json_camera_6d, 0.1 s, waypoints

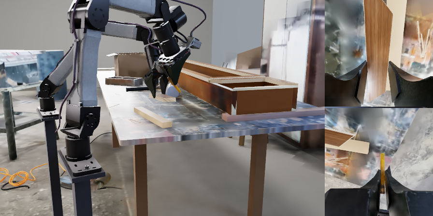R 43 -96 1065, 39 79 48, 59 19 -79, 7. L -13 -58 1266, 24 96 -16, -91 17 -37, 37. Camera 331, -1 -97 -23
{"right": {"position": [0.043, -0.096, 1.065], "rotation": [0.710, -0.587, 0.389, 0.588, 0.191, -0.786], "gripper": 0.007}, "left": {"position": [-0.013, -0.058, 1.266], "rotation": [0.333, -0.231, -0.914, -0.912, 0.166, -0.374], "gripper": 0.037}}

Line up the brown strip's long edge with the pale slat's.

{"right": {"position": [0.043, -0.096, 1.065], "rotation": [0.708, -0.593, 0.385, 0.588, 0.193, -0.786], "gripper": 0.000}, "left": {"position": [-0.034, -0.019, 1.272], "rotation": [0.393, -0.192, -0.899, -0.905, 0.096, -0.415], "gripper": 0.000}}
